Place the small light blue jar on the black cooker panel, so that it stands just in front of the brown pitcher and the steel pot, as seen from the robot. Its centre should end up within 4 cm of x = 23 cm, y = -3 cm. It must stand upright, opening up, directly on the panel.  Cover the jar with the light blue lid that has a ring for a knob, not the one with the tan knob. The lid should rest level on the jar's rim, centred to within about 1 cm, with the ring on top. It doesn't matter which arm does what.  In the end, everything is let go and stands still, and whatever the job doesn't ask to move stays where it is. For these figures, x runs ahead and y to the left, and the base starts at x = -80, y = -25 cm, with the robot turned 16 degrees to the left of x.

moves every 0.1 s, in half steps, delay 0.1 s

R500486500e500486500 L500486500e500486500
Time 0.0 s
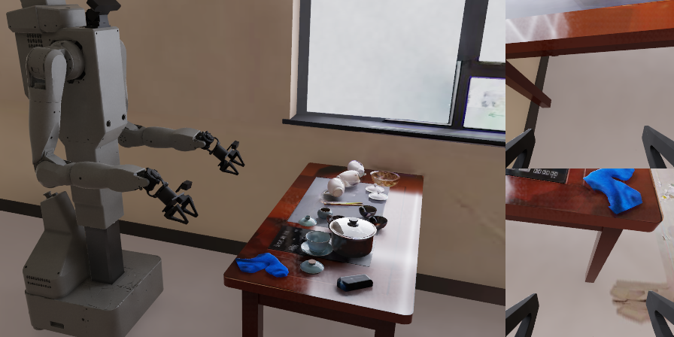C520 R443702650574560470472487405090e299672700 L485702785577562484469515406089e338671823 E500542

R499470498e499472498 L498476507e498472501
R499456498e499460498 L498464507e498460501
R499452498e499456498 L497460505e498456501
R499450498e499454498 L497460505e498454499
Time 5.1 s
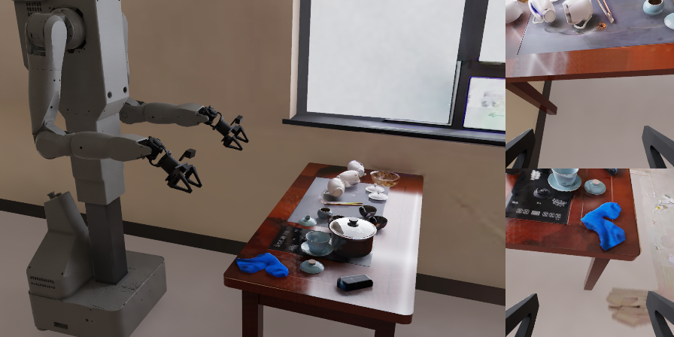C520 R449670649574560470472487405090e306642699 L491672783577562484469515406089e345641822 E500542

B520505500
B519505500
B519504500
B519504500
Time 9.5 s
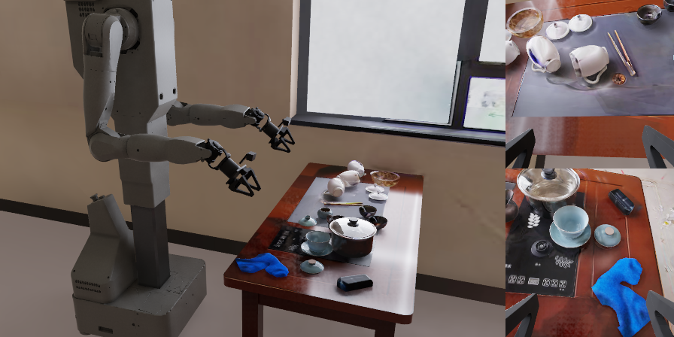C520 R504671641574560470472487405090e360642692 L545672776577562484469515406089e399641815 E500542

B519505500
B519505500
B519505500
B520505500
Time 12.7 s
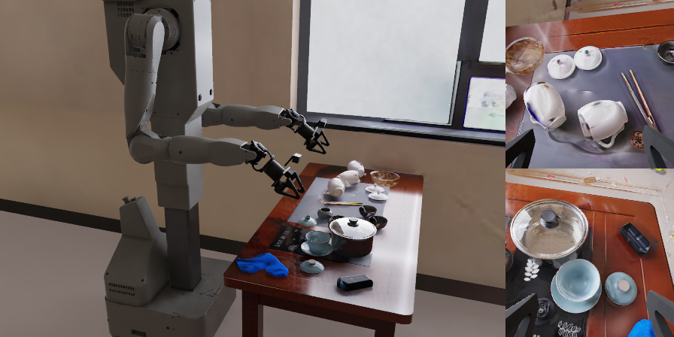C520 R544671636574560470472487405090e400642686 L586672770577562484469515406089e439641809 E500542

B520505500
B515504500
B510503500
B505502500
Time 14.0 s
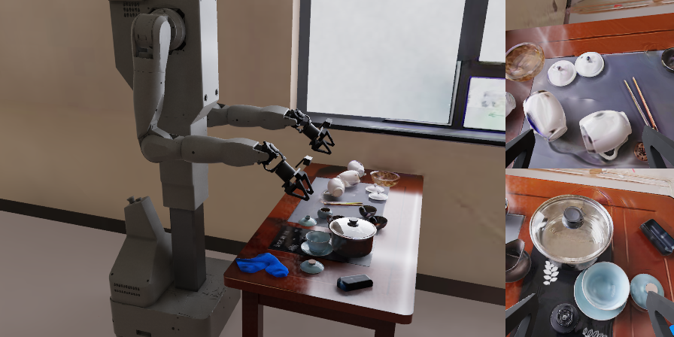C520 R553679650570566472471490405090e410642695 L590672770577562484469515406089e443641809 E500542

R535544600510504512500
R538544605511502509500e542490544
R536544606512502511500e543490537
R537544600512502511500
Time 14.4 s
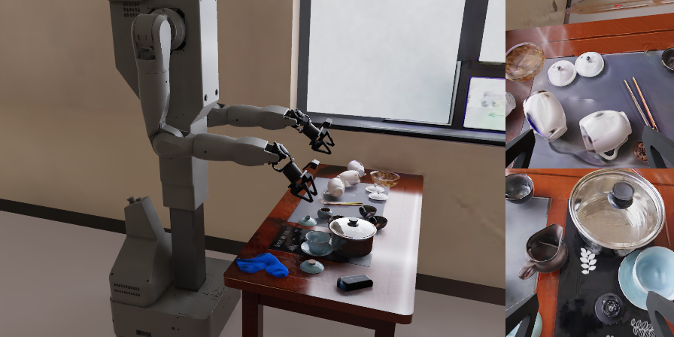C520 R559689671564573476471495405090e418641705 L590672770577562484469515406089e443641809 E500542

R534542590510504512500
R526522565508502506500e529492512 Le500496500
R514502531e508498479 Le500496500
R515514529501500504500
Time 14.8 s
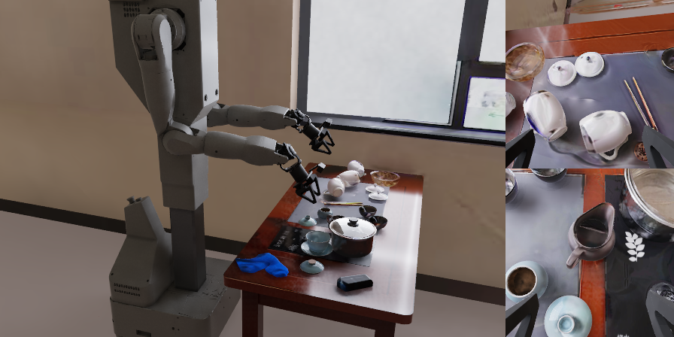C520 R564695688560578482470500404090e425639710 L590672770577562484469515406089e443641809 E500542

R507518504497504505500e517496487 Le500496500
R521526556506502507500
R520510552507500502500e522492497 Le500496500
R525522563506502507500e538488507
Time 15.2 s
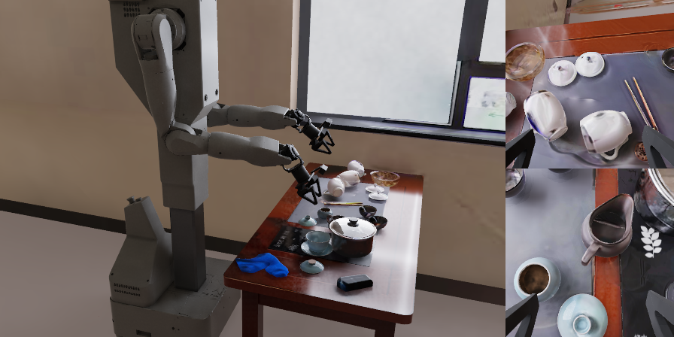C520 R566701693555581480467499405090e428639709 L590672770577562484469515406089e443641809 E500542

R519512536e524492491 Le500496500
R518520532501502504500
R522522546502502501500
R514536546e530490495
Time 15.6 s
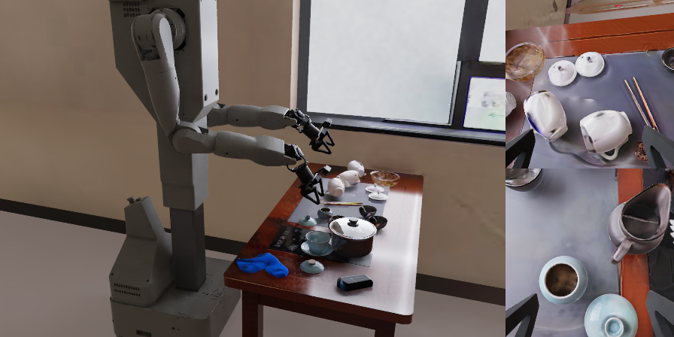C520 R569705700553583481466500406090e434638709 L590672770577562484469515406089e443641809 E500542

R513528544e524492484
R510520512
R508518477
R501512483
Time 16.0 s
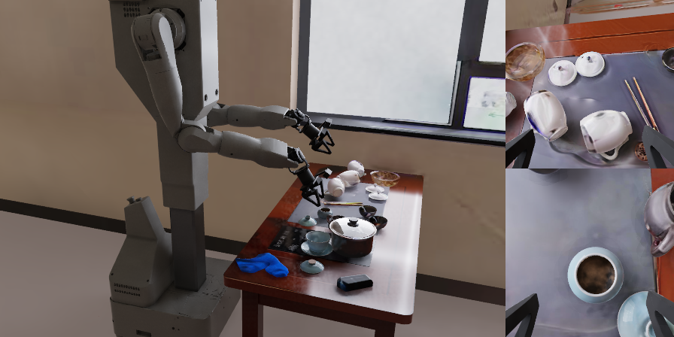C520 R571711706553583482467501406090e438637708 L590672770577562484469515406089e443641809 E500542

R499502496e503498482
R502496499e502498485
R503494495
R505494488
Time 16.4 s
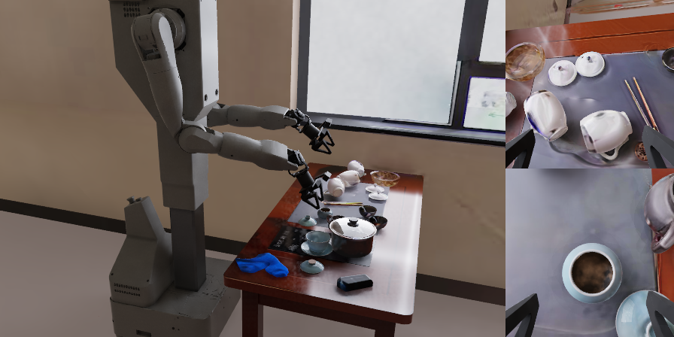C520 R570712707552583483467501406090e438637706 L590672770577562484469515406089e443641809 E500542

R502494493
R503494497
R501496498
R501496498
R501494498
R501494498
R501496498
R501496498
R501496496
R501496498
R501496498
R501496498
R501496498
R501496498
R501496498
R501496498
hold
R500496500
hold
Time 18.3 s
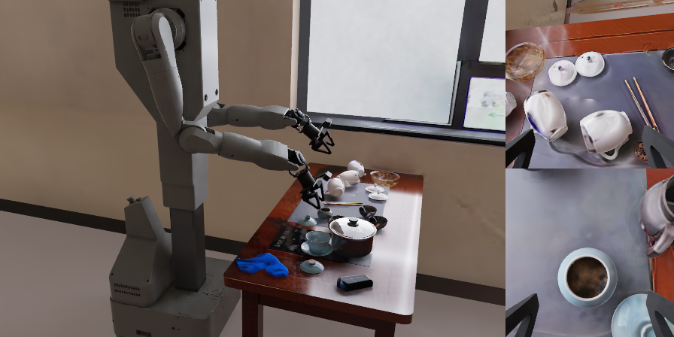C520 R571712706553583482467501406090e439636706 L590672770577562484469515406089e443641809 E500542

R504508501
R509518502
R517532501
R521540502e544484480
R522536504e543482477
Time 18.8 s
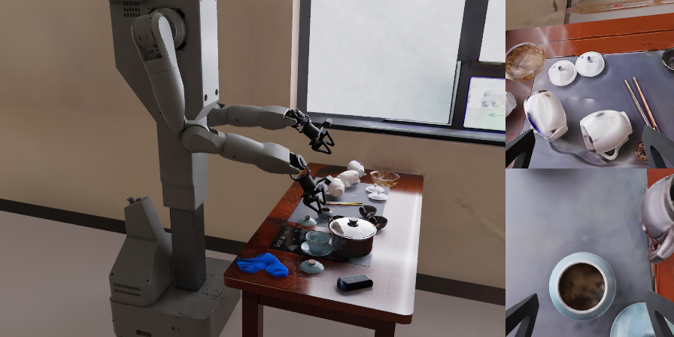C520 R573718706553583481466500406090e443635705 L590672770577562484469515406089e443641809 E500542

R520526498
R516518485
R512514492
R506510500
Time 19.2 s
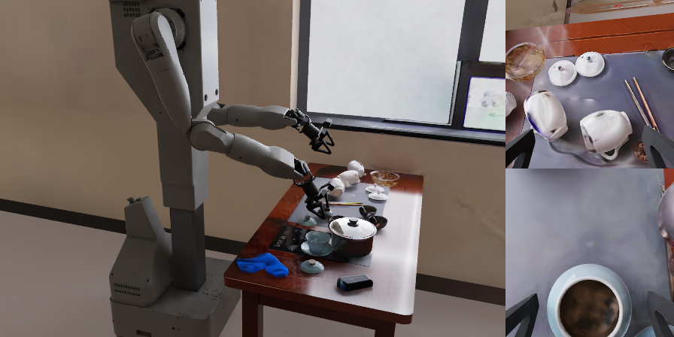C520 R576723704553583481467500406090e449633702 L590672770577562484469515406089e443641809 E500542

R506508505e514492485
R505502509502498501495e511494486
R503496503500498500495
R502494491500502500490
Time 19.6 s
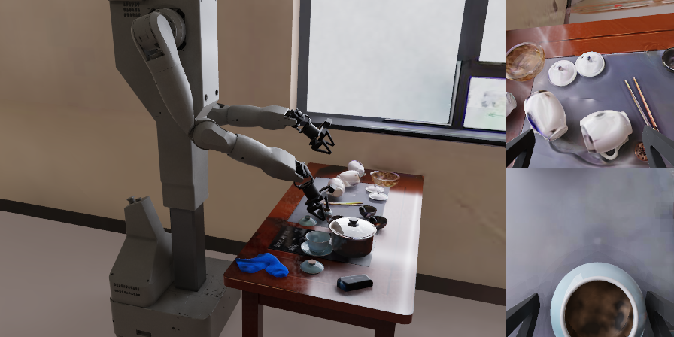C520 R577725706553583482467501406085e451632701 L590672770577562484469515406089e443641809 E500542

R499498498500500500490
R499498502500500500490
R497498503501500502490
R497500503501500502490
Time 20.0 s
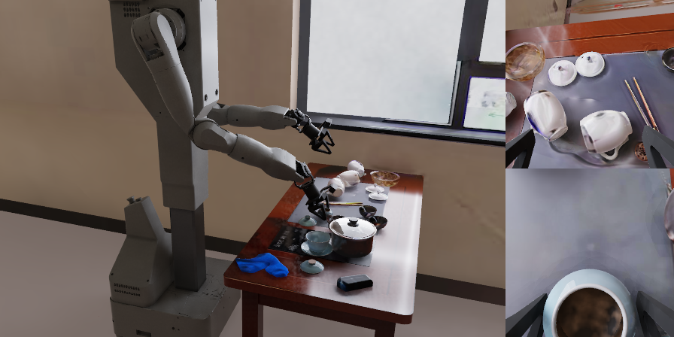C520 R577725705553583482467501406069e451632701 L590672770577562484469515406089e443641809 E500542

R499498502500500500490
R499498502500500500490
R499498502500500500495
R497498503501500502495
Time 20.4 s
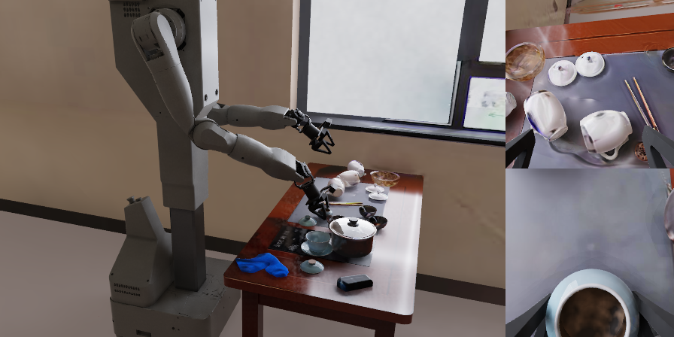C520 R577725705553583482467501406064e451632701 L590672770577562484469515406089e443641809 E500542

R497498503501500502495
R497500503500500500505
R499500504
R497500505
R499498502
R499496504
R499498504
R497500503
R499498502
R499498504
R499498502
R499498502
R499498504
R499498502
R499498502
R499498504
R499498504
R499496504
R499498504
R499498504
R499498504
R499496504
R499498504
R499498504
R499498502
R499488502
R498480501
R497468497
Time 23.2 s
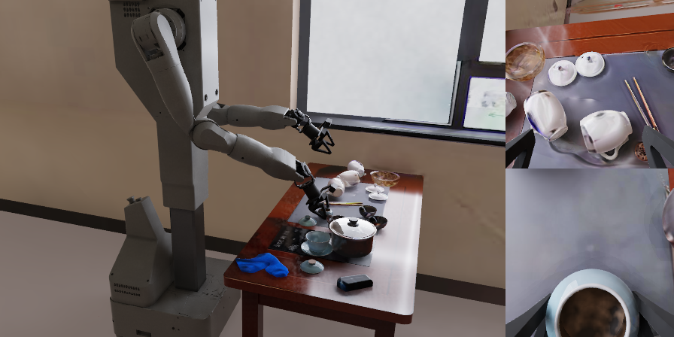C520 R578723705554582482467500406064e450633700 L590672770577562484469515406089e443641809 E500542

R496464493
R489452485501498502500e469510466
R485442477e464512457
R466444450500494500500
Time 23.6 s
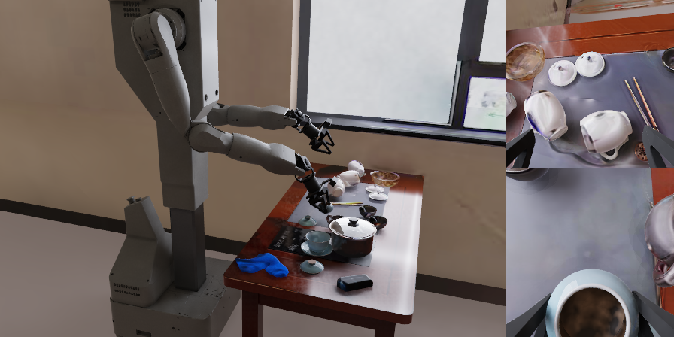C520 R577713703553583483468501405064e445635695 L590672770577562484469515406089e443641809 E500542

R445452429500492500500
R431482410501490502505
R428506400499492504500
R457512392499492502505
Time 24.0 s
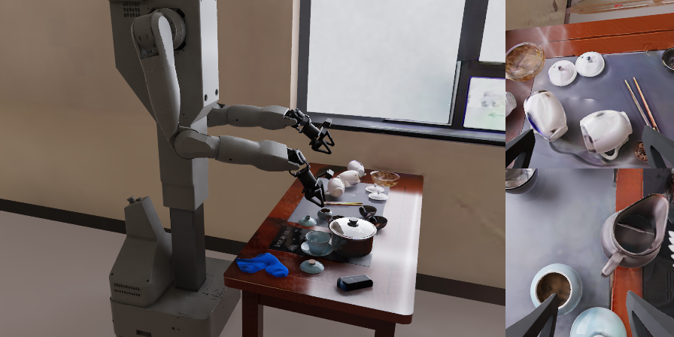C520 R567707688555582486474501403054e435638684 L590672770577562484469515406089e443641809 E500542

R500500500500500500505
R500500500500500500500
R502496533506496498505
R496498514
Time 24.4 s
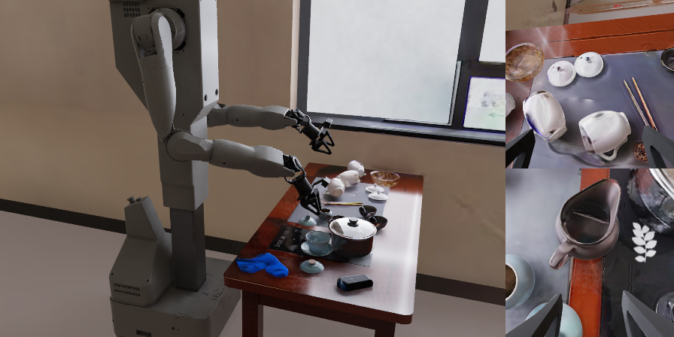C520 R566707685556582488477502403048e431638678 L590672770577562484469515406089e444641809 E500542

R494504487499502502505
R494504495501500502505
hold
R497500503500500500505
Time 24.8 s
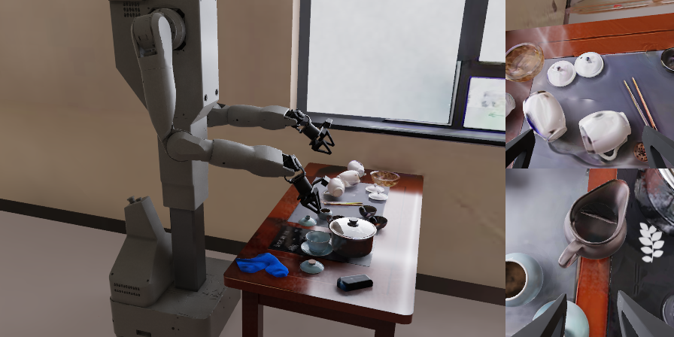C520 R565708682555583487475501403041e431638677 L590672770577562484469515406089e444641809 E500542

hold
R497500503501500502505
R497498503501500502505
R497498503
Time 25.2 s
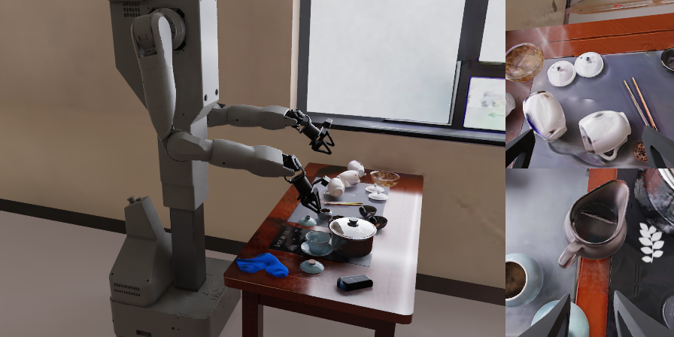C520 R565708682555582487475501403033e431638677 L590672770577562484469515406089e444641809 E500542

R499500504500500500505
R499500504
R497500505501500502505
R497500505501500502505
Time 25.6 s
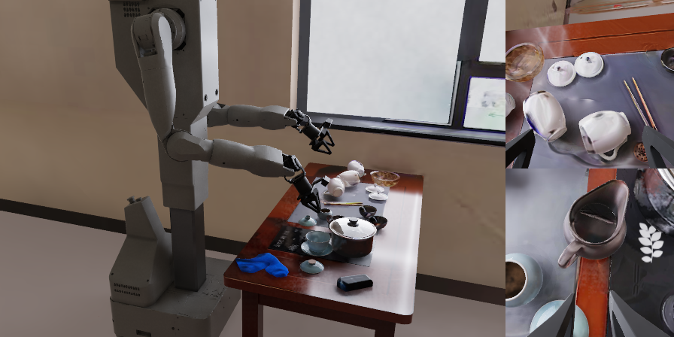C520 R565708682555582487475501403028e431638677 L590672770577562484469515406089e444641809 E500542

R497500505
R497500505502500499505
R497500503
R497500503501498502505
